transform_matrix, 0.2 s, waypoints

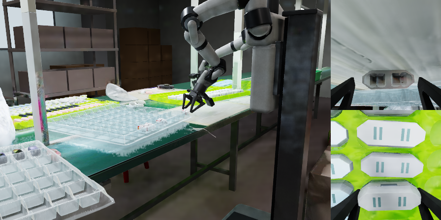R 536 -348 36, 3 18 -98, 98 -18 0, 65. L 314 129 23, 27 50 -83, -88 47 0, 75. Camera -451 1287 304, 60 -77 -20, -79 -61 -1
right matrix: 0.182 0.983 0.030 0.536 0.967 -0.185 0.177 -0.348 0.179 -0.003 -0.984 0.036; gripper: 0.065
left matrix: -0.386 -0.883 0.266 0.314 -0.731 0.469 0.496 0.129 -0.563 -0.003 -0.827 0.023; gripper: 0.075

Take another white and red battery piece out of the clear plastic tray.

right matrix: 0.181 0.983 0.029 0.538 0.967 -0.183 0.176 -0.346 0.178 -0.004 -0.984 0.030; gripper: 0.054
left matrix: -0.390 -0.880 0.271 0.313 -0.726 0.475 0.497 0.130 -0.566 -0.003 -0.824 0.013; gripper: 0.076
